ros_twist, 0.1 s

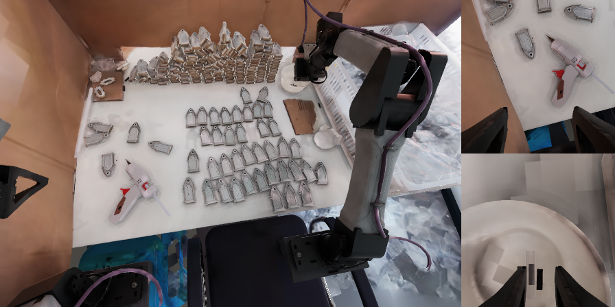R 577 -377 40, 41 -3 -91, -8 -100 0, 21. L 197 300 243, 40 -10 -91, -25 -97 0, 50. Camera 72 -1 548, 40 -12 -91, -15 -99 6

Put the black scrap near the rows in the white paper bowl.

right_twist: {linear: {x: -0.073, y: 0.005, z: 0.129}, angular: {x: 0.01, y: 0.08, z: 0.00}}
right_gripper: {position: 0.022}
left_twist: {linear: {x: 0.000, y: 0.000, z: 0.000}, angular: {x: 0.00, y: 0.00, z: 0.00}}
left_gripper: {position: 0.050}
